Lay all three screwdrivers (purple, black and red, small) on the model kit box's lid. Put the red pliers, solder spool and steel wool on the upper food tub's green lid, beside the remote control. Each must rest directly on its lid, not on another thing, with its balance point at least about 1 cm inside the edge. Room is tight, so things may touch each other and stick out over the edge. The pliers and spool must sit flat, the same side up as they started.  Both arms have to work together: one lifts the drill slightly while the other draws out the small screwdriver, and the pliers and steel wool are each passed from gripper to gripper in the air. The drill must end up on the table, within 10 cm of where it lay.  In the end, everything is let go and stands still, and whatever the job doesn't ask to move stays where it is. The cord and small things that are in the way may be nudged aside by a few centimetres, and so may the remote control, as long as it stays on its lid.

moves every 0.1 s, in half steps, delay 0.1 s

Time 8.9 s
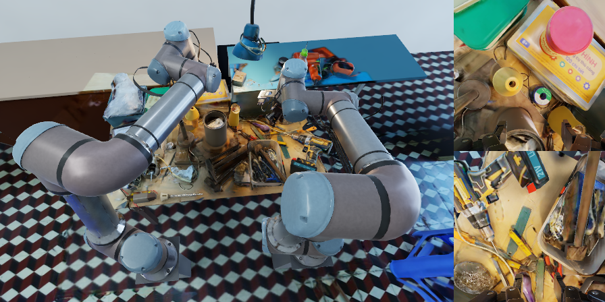C560 R550705407499600509418504443040 L468687430513599509567484573068

R479526513494492497500 L529522532501532508500
R481526513496492497500 L529524532501530508500
R481526513496492497500 L529526532501530508500
R483522513496494499500 L524522527499526506500
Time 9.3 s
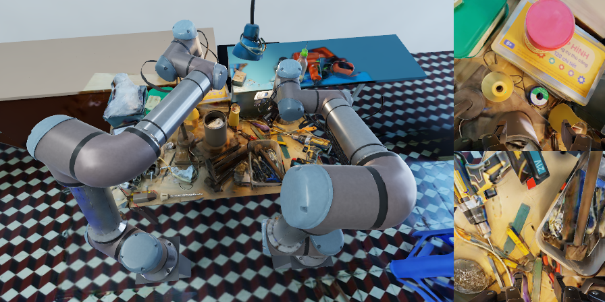C560 R548709408500600506420504441040 L472689434511599507576487563068

R483522513496494499500 L524526525499524506500
R481522513496492497500 L522528522499522506500
R481524513494492497500 L522532522499522506500
R479524513494492497500 L522536522499522506500
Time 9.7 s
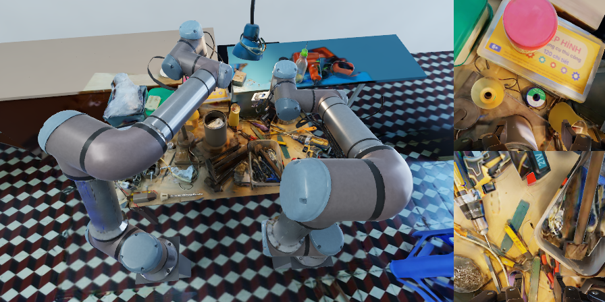C560 R546712409501600504421503438040 L475692437509599506583489555068

R484522511496494497500 L519532520499520506500
R482522511496494497500 L517534517499518506500
R481522513496492497500 L515536517499514504500
R481524515494492497500 L514540515499512504500
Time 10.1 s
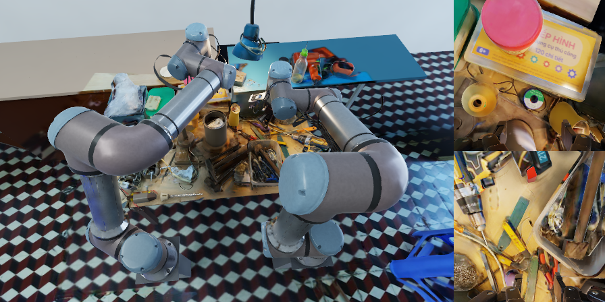C560 R544714410502600502423503436040 L477696439507600505587492548068

R479524515494492497500 L514544515499512504500
R484520511496494497500 L510536512500510502500
R484520509496494499500 L508538510500506502500
R484522509496494499500 L507538507
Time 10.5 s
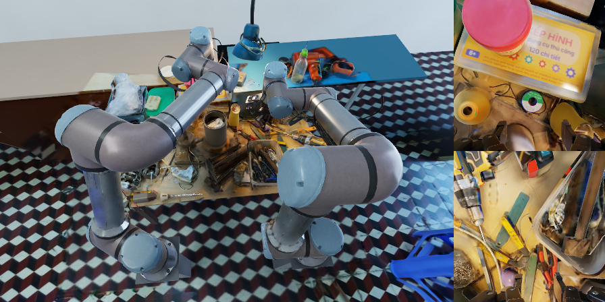C560 R541717412503600500425502434040 L479701441506600504590493543068

R484522511496494497500 L505542505
R483522513496492497500 L504542503
R483520513496494497500 L504542503
R484518511496494497500 L504538503
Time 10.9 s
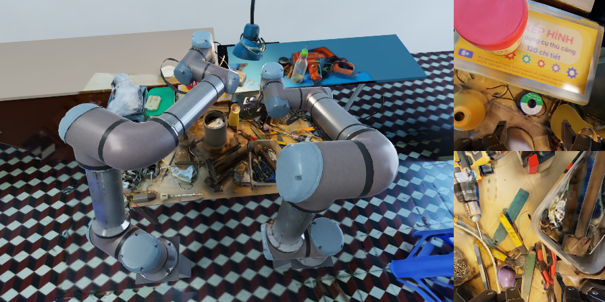C560 R539720413504600499427502432040 L479705442506600504590493543068

R486518510496494497500 L504536503
R486516510496494499500 L502532502
R488514508496494499500 L502530502
R489514506 L502528500
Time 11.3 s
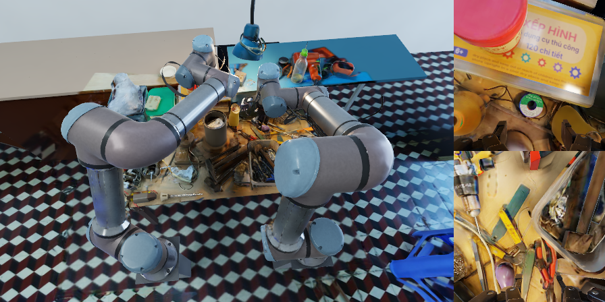C560 R538722414505600498428502430040 L480709442506600504590493543068

R491512506 L502526500500502500500
R491510506498496500500 L502522500
R493510507 L502520500
R493508507498498498500 L502518500
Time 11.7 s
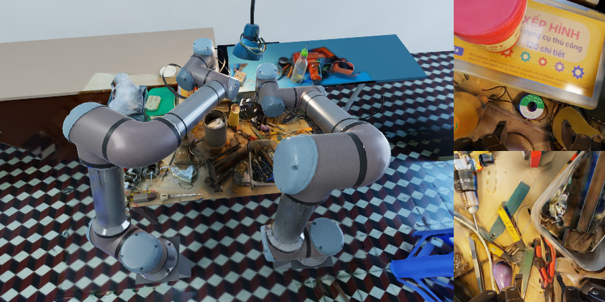C560 R537724415505600496430501429040 L480712442506600504590493542068

R493508505 L502518500
R495506505 L502514500
R495506503498498500500 L502514500
R495504503 L500512500
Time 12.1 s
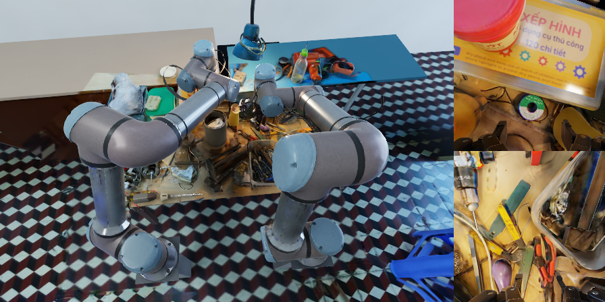C560 R536725415505600496430501428040 L480714442506600504591493542068

R495504503 L500512500
R495504503 L500512500
R495504503 L500512500
R495504503498498500500 L502512500
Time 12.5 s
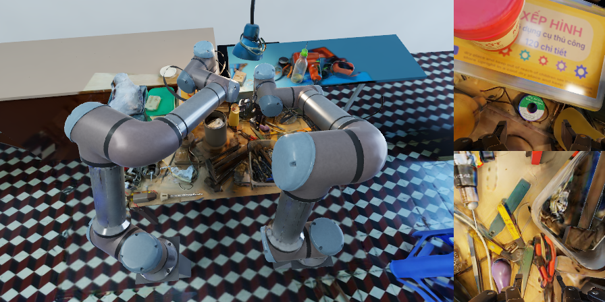C560 R536725415505600495431500428040 L480715442506600504591493542068

R495506503 L502510500
R495506503 L502510500
R495506503 L502510500
R495504503 L500512500
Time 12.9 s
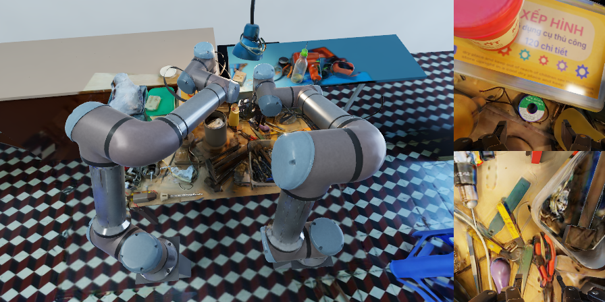C560 R535726416506600495431500428040 L480716442506600504591493542068

R495504503 L500512500
R495504503500498498500 L500512500
R497502504 L500510500
R497502504 L500506500
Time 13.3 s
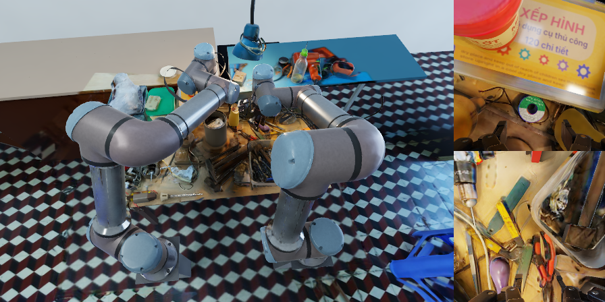C560 R535726416506600494431500427040 L480717442506600504591493542068

L500504500
hold
hold
hold
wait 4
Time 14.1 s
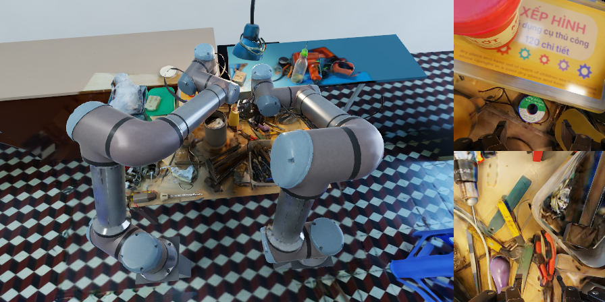C560 R534726416507600495432500427040 L480718442506600504591493542068

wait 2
L502512500502498500500
L502524500502494500500
L504536499504492503500
L504542499504490503500
L505546497504490503500
L505548497504490503500
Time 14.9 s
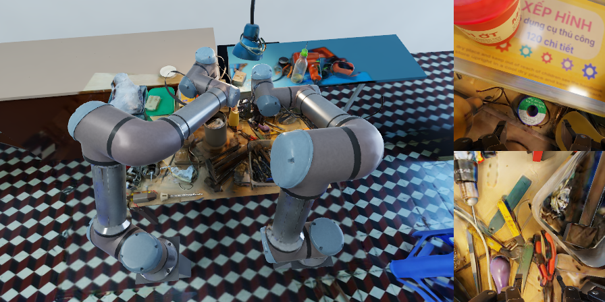C560 R534726416507600495432501427040 L480721442505600505590493544068

L505548497504490503500
L505550497504490503500
L502540498504492501500
L502540500502494500500
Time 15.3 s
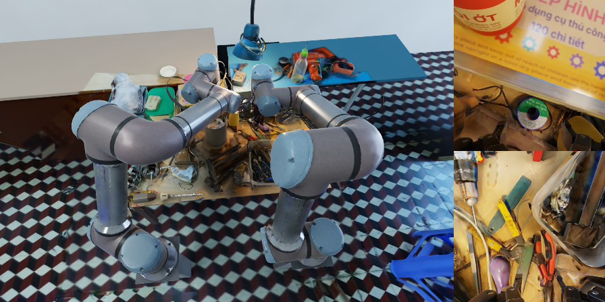C560 R534726416506600495432500427040 L481726442504600507588493547068

L502540500
L502544502
L502546502
L501546504
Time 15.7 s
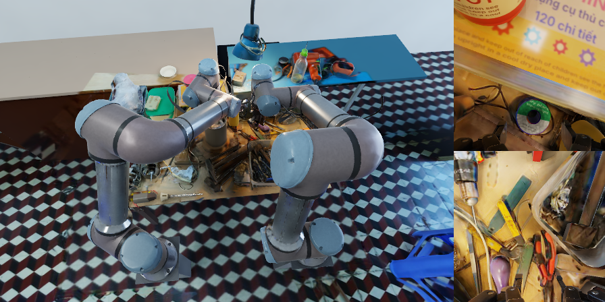C560 R534726416506600495432500427040 L481732442503600508587493549068

L501544504
L501542504
L502538502
L502534502
